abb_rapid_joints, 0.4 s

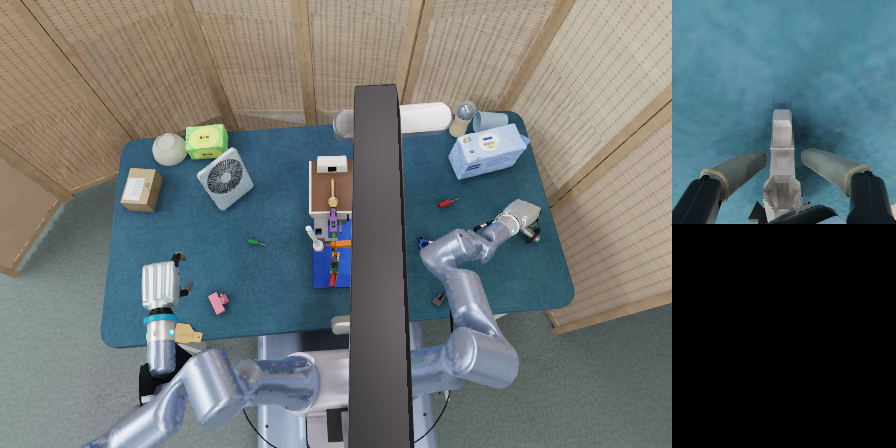R joints 76 -108 -74 -55 63 27 -8, 412 -556 17, -14 -15 -98, 74 -67 0, 25, tips 3 75 131, 5 124 138, -7 87 84, -25 86 81, -44 91 80. L joints 33 -71 -39 -116 -75 -57 200, 280 380 215, 47 -23 -85, 88 14 45, 53, tips -1 57 138, 0 131 146, 11 83 87, 29 84 82, 48 90 80. Camera -38 22 1253, 37 -2 -93, -8 -100 -1
T_ROB_R: MoveAbsJ [75.7,-107.8,-73.7,-55.2,63.3,27.2,-8.5], vmax, fine, tool0;
T_ROB_R: g_MoveTo 24.8;
T_ROB_R: Set_thumb [2.9,74.8,130.8];
T_ROB_R: Set_index [5.2,123.5,137.8];
T_ROB_R: Set_middle [-6.9,86.8,83.8];
T_ROB_R: Set_ring [-25.1,86.2,80.8];
T_ROB_R: Set_little [-44.3,91.0,80.2];
T_ROB_L: MoveAbsJ [33.1,-70.8,-38.6,-116.2,-75.0,-57.1,199.8], vmax, fine, tool0;
T_ROB_L: g_MoveTo 52.9;
T_ROB_L: Set_thumb [-1.3,57.5,137.5];
T_ROB_L: Set_index [0.4,131.3,145.6];
T_ROB_L: Set_middle [11.1,82.8,87.1];
T_ROB_L: Set_ring [29.0,83.6,82.3];
T_ROB_L: Set_little [47.7,89.6,80.0];

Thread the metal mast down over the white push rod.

T_ROB_R: MoveAbsJ [75.4,-108.1,-73.9,-54.9,62.6,27.6,-8.2], vmax, fine, tool0;
T_ROB_R: g_MoveTo 0.0;
T_ROB_R: Set_thumb [2.8,78.3,129.7];
T_ROB_R: Set_index [5.3,118.9,136.1];
T_ROB_R: Set_ring [-25.1,86.2,80.7];
T_ROB_L: g_MoveTo 59.1;
T_ROB_L: Set_thumb [-1.3,57.9,137.5];
T_ROB_L: Set_index [0.4,130.8,145.6];
T_ROB_L: Set_middle [11.1,82.8,87.0];
